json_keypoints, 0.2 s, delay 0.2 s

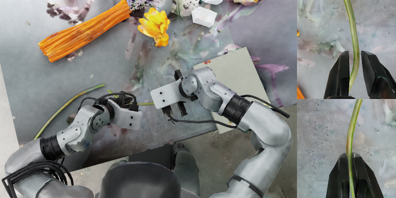R 258 -49 71, -15 37 -92, 93 36 -1, 3. L 246 64 61, 33 -48 -81, -88 16 -45, 16. Camera 151 1 871, 13 1 -99, 4 -100 -1
{"right": {"points": [276.6, -93.1, 181.4, 247.4, -53.2, 71.5, 268.9, -44.9, 71.2]}, "left": {"points": [206.2, 121.1, 158.5, 230.1, 66.5, 52.9, 261.4, 60.6, 69.0]}}

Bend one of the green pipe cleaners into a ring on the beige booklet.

{"right": {"points": [281.7, -89.8, 180.1, 246.8, -52.2, 71.2, 264.2, -42.3, 70.8]}, "left": {"points": [213.7, 127.0, 158.7, 236.3, 65.4, 57.7, 253.2, 59.8, 66.9]}}
